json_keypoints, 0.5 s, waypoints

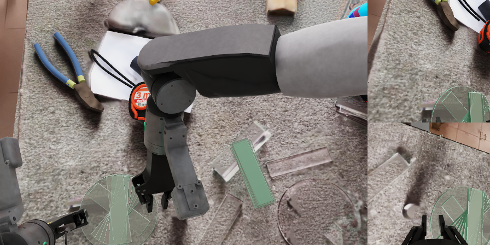R 320 71 18, -39 24 -89, 7 97 23, 20. L 342 213 18, 34 -29 -90, -7 -96 28, 16. Camera 123 86 816, 38 -13 -92, -31 -95 0
{"right": {"points": [366.9, 41.8, 124.9, 318.3, 51.2, 13.8, 321.0, 90.1, 23.1]}, "left": {"points": [301.5, 247.6, 125.7, 340.7, 195.9, 23.2, 343.2, 230.0, 13.1]}}

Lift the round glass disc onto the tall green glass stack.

{"right": {"points": [366.2, 42.7, 119.5, 317.3, 52.8, 8.7, 319.9, 90.4, 17.7]}, "left": {"points": [302.9, 246.1, 118.8, 342.1, 194.5, 16.3, 344.4, 227.7, 6.4]}}
